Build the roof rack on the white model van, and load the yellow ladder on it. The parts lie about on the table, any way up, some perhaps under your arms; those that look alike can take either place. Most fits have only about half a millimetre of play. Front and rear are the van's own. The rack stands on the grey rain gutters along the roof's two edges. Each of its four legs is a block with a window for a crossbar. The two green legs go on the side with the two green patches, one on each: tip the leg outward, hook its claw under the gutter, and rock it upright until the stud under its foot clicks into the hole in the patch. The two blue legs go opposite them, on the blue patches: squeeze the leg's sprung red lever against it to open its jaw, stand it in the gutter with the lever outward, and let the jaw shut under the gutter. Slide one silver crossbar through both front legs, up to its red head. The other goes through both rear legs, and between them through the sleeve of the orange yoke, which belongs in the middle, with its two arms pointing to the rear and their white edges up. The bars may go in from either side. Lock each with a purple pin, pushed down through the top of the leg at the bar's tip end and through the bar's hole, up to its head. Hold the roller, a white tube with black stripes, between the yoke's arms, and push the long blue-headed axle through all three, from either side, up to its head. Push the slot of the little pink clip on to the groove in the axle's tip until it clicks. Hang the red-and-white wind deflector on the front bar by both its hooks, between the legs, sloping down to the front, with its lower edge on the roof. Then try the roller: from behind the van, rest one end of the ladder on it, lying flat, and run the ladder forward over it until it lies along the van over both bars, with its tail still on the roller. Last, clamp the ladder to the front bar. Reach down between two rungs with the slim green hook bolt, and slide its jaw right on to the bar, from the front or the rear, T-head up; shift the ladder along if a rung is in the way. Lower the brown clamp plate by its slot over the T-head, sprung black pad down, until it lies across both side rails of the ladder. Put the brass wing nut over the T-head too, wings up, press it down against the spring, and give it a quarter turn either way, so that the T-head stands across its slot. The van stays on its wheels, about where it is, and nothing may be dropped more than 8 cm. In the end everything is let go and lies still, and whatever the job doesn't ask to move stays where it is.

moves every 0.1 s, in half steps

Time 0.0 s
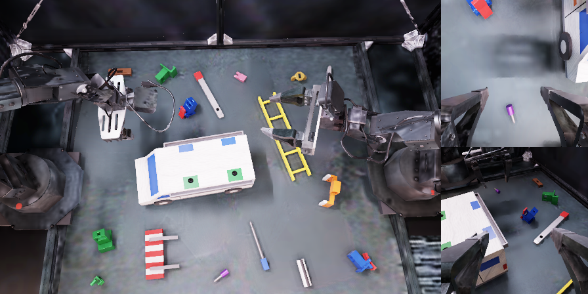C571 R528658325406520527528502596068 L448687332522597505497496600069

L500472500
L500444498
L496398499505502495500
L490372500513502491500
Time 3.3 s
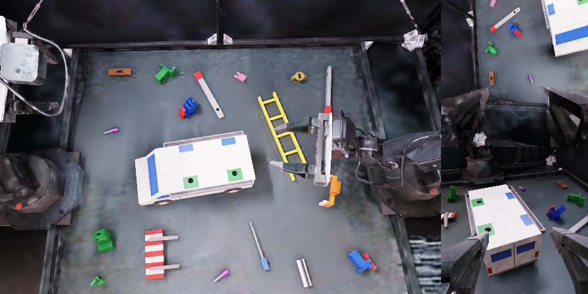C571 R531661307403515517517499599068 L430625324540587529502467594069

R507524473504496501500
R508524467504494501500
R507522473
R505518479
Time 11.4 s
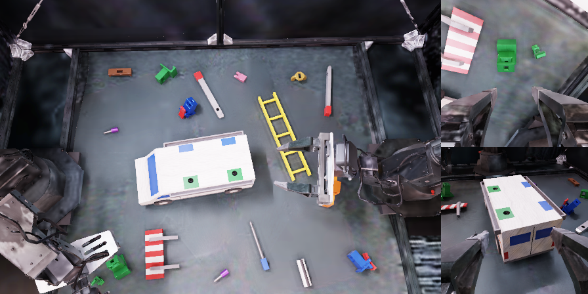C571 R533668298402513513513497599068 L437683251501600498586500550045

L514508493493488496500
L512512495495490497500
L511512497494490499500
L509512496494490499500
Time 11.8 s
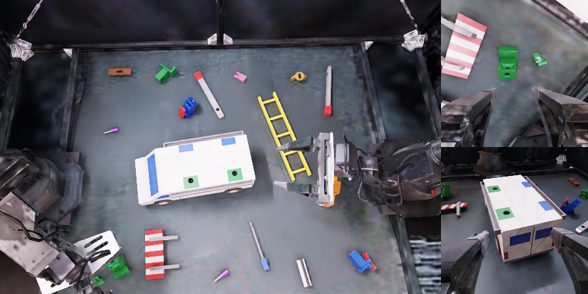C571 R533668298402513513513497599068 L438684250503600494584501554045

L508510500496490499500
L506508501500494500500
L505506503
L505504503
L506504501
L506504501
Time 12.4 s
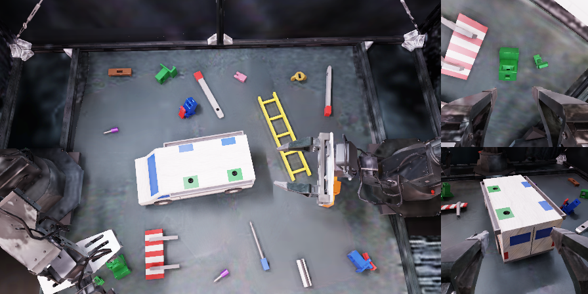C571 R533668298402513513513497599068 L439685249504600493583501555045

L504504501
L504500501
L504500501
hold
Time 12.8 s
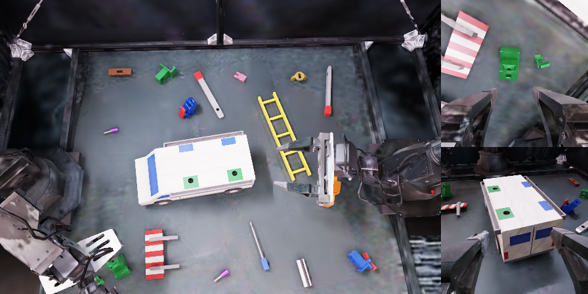C571 R533668298402513513513497599068 L439685250503600494583501556045

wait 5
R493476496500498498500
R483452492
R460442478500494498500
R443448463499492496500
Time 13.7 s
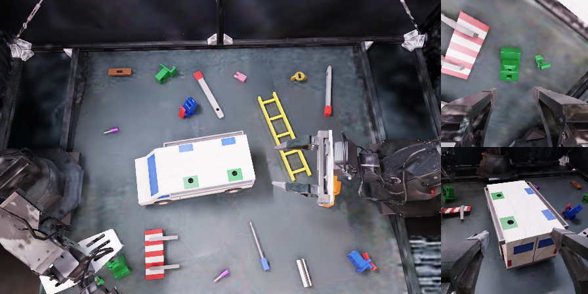C571 R530662296402516511511496599068 L439685250503600494583501556045

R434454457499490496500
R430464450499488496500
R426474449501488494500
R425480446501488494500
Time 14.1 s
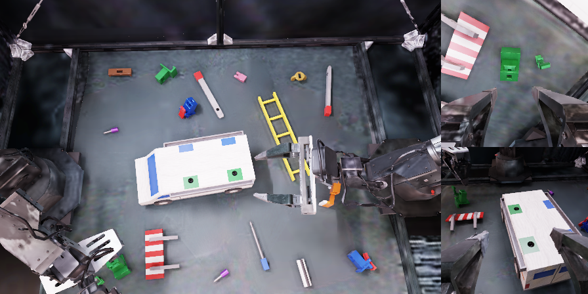C571 R520658290402520506505496600068 L439685250503600494583501556045

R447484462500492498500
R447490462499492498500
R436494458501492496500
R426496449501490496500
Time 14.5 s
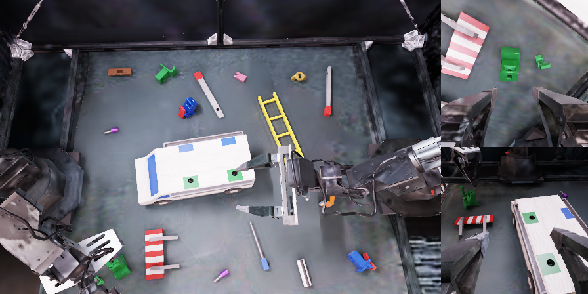C571 R509659283403524501500496600068 L439685250503600493583501556045

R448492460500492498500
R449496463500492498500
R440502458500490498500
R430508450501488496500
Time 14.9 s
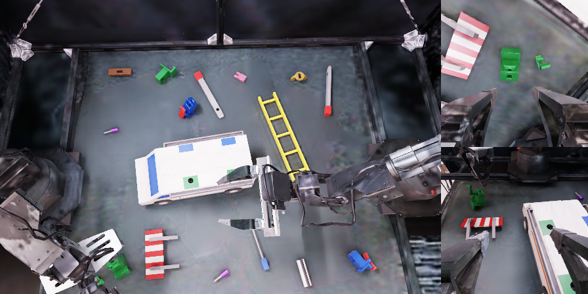C571 R502661277404527497496496600068 L439685250503600493583501556045

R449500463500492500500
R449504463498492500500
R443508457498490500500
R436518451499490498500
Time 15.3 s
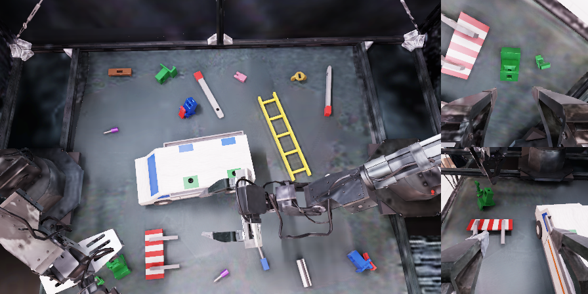C571 R493666271405531492491496599068 L439685250503600493583501556045

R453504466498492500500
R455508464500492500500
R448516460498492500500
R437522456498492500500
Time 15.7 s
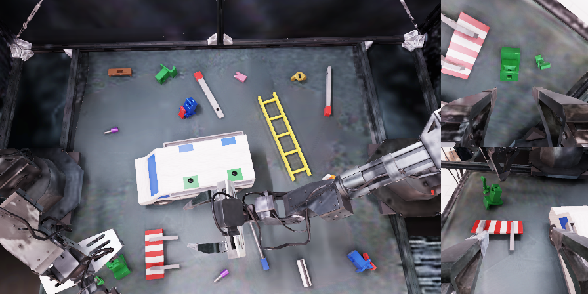C571 R485672266407534489486496599068 L439685250503600493583501556045

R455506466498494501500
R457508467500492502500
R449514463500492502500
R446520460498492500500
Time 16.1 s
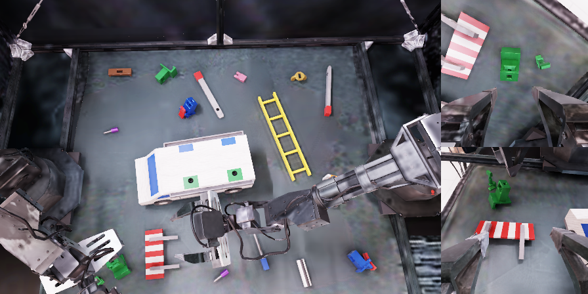C571 R476680260409537485482497598068 L439685250503600493583501556045

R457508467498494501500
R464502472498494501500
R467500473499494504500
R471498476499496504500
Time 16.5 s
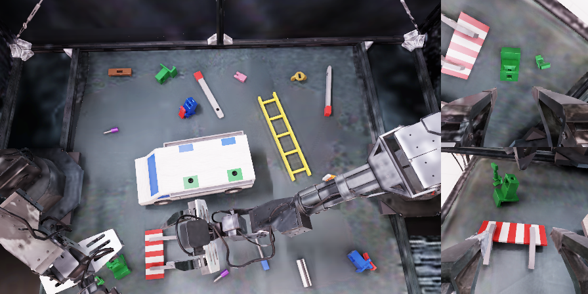C571 R471687257410540482479497598068 L439685250503600493583501556045

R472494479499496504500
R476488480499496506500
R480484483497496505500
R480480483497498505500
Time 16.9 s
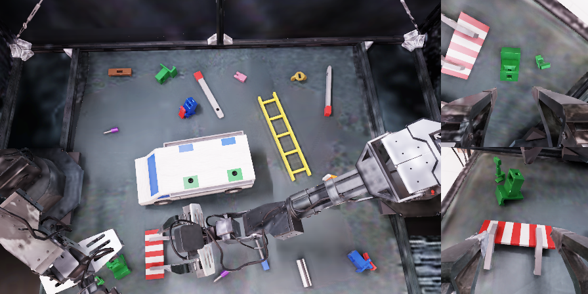C571 R469690255411541481478498597068 L439685250503600493583501556045

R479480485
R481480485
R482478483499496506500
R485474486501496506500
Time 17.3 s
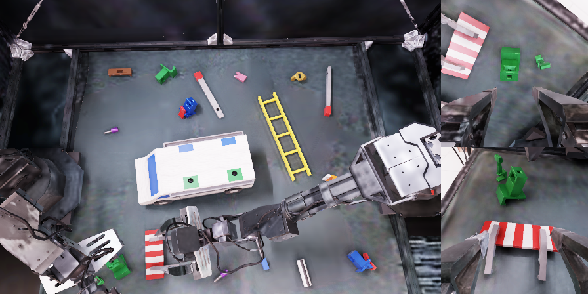C571 R467692254411541480477498597068 L439685250503600493583501556045

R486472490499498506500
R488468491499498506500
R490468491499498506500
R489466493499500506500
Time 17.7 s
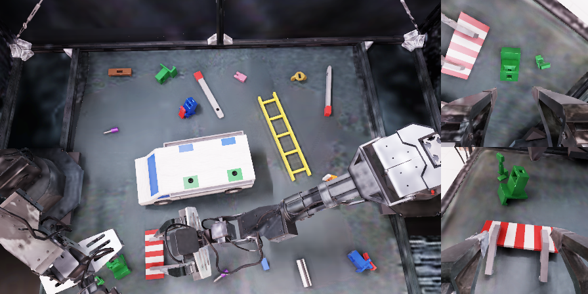C571 R467693253411541480477498597068 L439685250503600493583501556045

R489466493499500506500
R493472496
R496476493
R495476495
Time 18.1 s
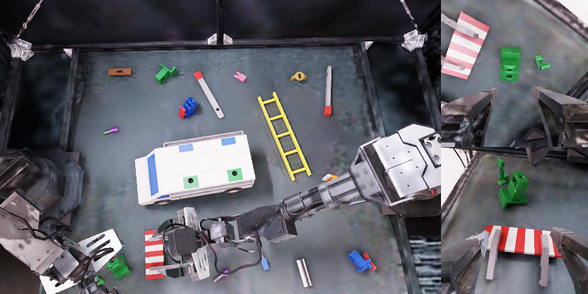C571 R466691253411540480477498597068 L439685250503600493583501556045

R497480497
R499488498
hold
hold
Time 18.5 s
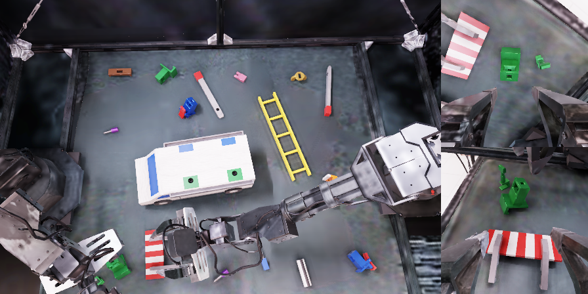C571 R466689253410539479477498597068 L439685250503600493583501556045

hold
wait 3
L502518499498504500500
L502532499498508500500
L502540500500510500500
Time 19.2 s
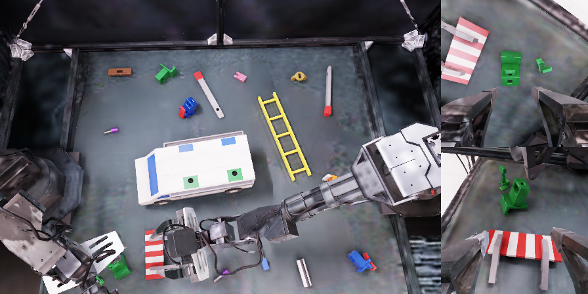C571 R466689253410539479477498597068 L440687249504600492584501554045

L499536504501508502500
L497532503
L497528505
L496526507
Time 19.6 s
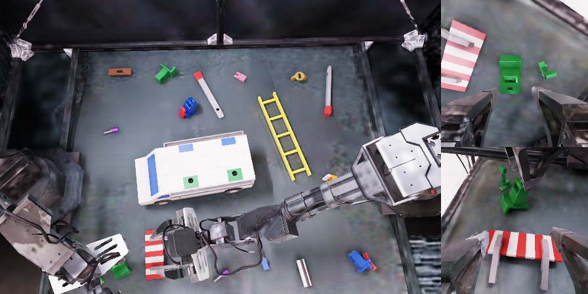C571 R466689252410539479477498597068 L441692248504600492586501551045

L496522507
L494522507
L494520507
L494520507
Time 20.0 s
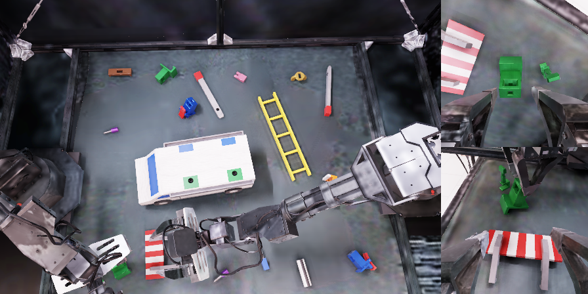C571 R466689253410539479477498597068 L441694248504600492586501551045

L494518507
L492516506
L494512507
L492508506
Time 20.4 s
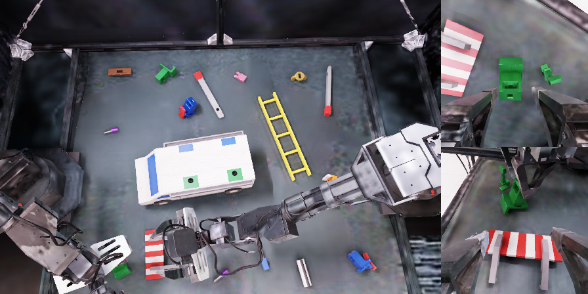C571 R466689253410539479477498597068 L441695248504600492586501551045

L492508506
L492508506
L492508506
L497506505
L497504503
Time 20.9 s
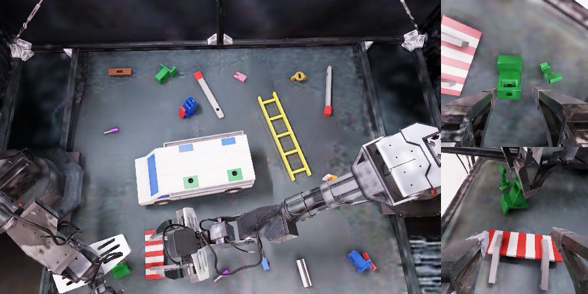C571 R466689253410539479477498597068 L440696249503600492586501551045

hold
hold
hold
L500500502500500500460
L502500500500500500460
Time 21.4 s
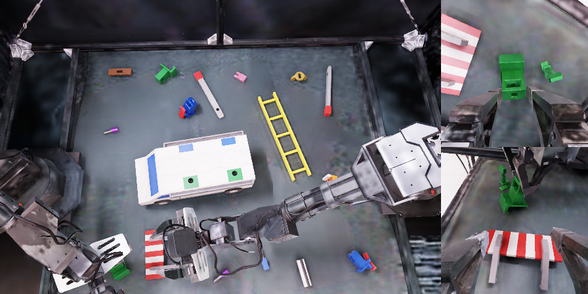C571 R466689253410539479477498597068 L440696249503600493586501551029

L500500502500500500469
L500500500500500500473
L500500500500500500473
L500500500500500500473
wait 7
R503474503
R509448506
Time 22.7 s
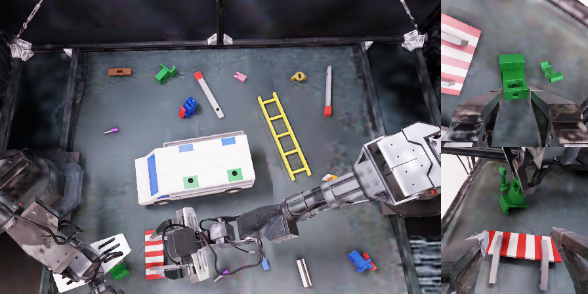C571 R466686252410539479477498597068 L440696249503600493586501551028

R522432518502500499500
R534432529505500497500
R540438537506500493500
R529466532503500495500
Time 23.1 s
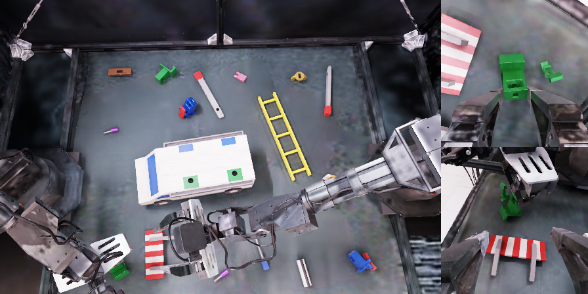C571 R471673255411539479475495597068 L440696249503600493586501551028

R536456546504500493500 L502474500
R550444558508500492500 L504446501
R558418574510498492500 L532422514512506503490
R559416576508498492500 L557414528521512507490
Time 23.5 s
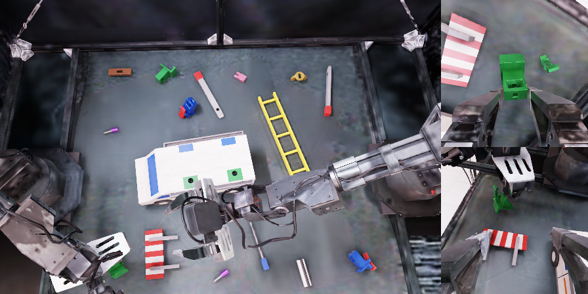C571 R478662262412542479473492596068 L441690250501600495586502550028

R551432570508498492500 L567430537525514508490
R542452564508496492500 L565450537522512510490
R538460557508496494500 L562462532523512508490
R525482539501498494500 L543474519516508504490
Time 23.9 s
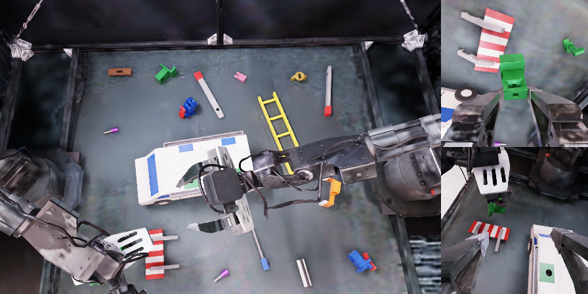C571 R486647274413544479470486594068 L452681257494599512590501543028

R523482541501498494500 L541474518516508504490
R527480548504496491500 L548468524517510506490
R533468560506494491500 L558464531521512507490
R520484544504496493500 L542474523514508503490
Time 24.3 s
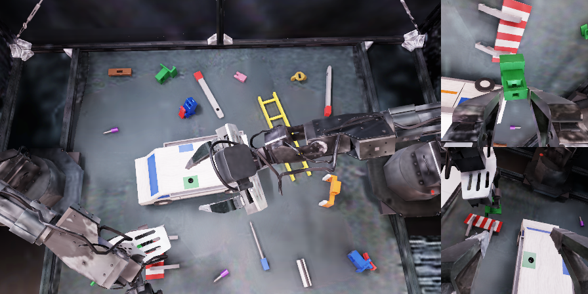C571 R491641281415547478467484593068 L459678262490597522593501537028

R519488548504494491500 L542472521516508504490
R521486557507488489500 L549468527519510507490
R526474570507484489500 L558464533523512508490
R524490572503480486500 L565460537525512508490
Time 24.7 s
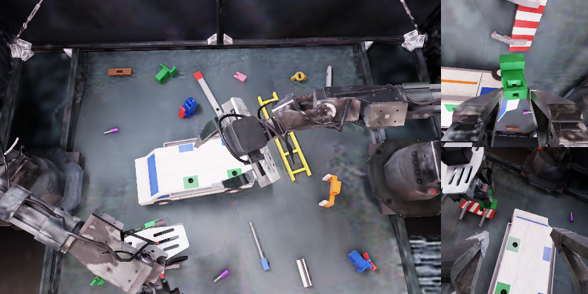C571 R496637291420553473457480588068 L467674267486593534595503530028

R522506561501474486500 L568456541527512509490
R513516547499478487500 L559460535521510507490
R508534533495476486500 L559460537523510508490
R504544524492472484500 L565456539525514508490
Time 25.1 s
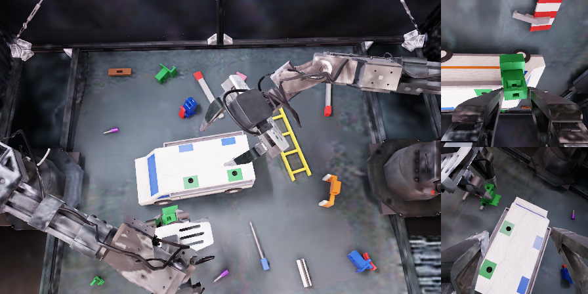C571 R499637298427557464445480581068 L476670272483587547597506524028

R503544521491476485500 L555458534523512506490
R502550517489474487500 L549488537519508505490
R500558510486468488500 L547514544520508503490
R498548508486476488500 L536516538514506501490
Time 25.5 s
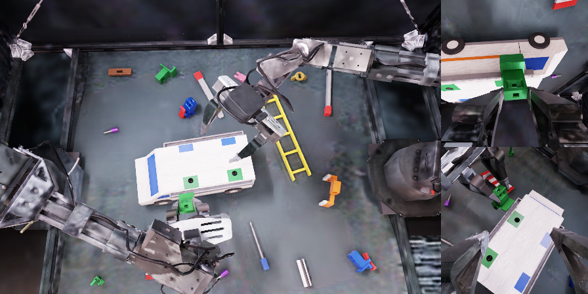C571 R501645300440561448428488569068 L485670279482578560598509518028

R494548507483476492500 L522500520507504498490
R493554502481468493500 L514492512
R491564502477464494500 L507488512
R489566501472464495500 L505484514
